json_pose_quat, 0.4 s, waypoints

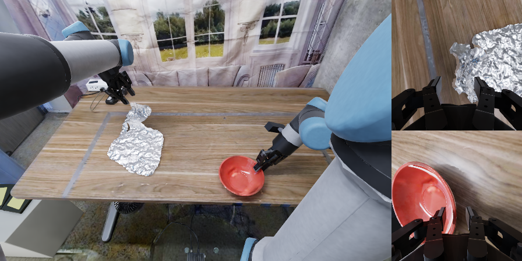R 410 -218 54, -16 44 -88, 31 -83 -47, 32. L 679 325 176, -2 -38 -93, -97 22 -7, 50. Camera 31 22 658, 68 1 -73, 1 -100 0
{"right": {"position": [0.410, -0.218, 0.054], "rotation": [0.239, -0.955, -0.171, 0.041], "gripper": 0.032}, "left": {"position": [0.679, 0.325, 0.176], "rotation": [0.125, 0.607, -0.771, 0.147], "gripper": 0.050}}

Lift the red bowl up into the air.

{"right": {"position": [0.408, -0.211, 0.041], "rotation": [0.241, -0.955, -0.171, 0.042]}}
